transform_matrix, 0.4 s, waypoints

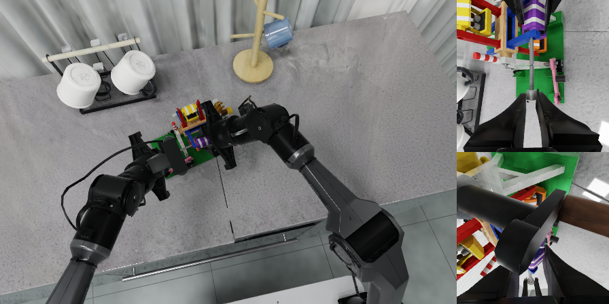R 454 3 117, 29 59 -75, -84 -21 -49, 25. L 426 102 126, 56 -25 -79, -83 -21 -52, 10. Camera 141 -2 759, 39 -7 -92, -20 -98 -1
right matrix: 0.448 -0.845 0.293 0.454 -0.778 -0.206 0.594 0.003 -0.441 -0.494 -0.749 0.117; gripper: 0.025
left matrix: 0.039 -0.827 0.560 0.426 -0.944 -0.214 -0.250 0.102 0.327 -0.519 -0.790 0.126; gripper: 0.010

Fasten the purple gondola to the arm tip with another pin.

right matrix: 0.453 -0.842 0.294 0.456 -0.777 -0.211 0.593 0.001 -0.437 -0.497 -0.750 0.117; gripper: 0.000
left matrix: 0.036 -0.832 0.554 0.429 -0.947 -0.205 -0.246 0.095 0.319 -0.516 -0.795 0.124; gripper: 0.000
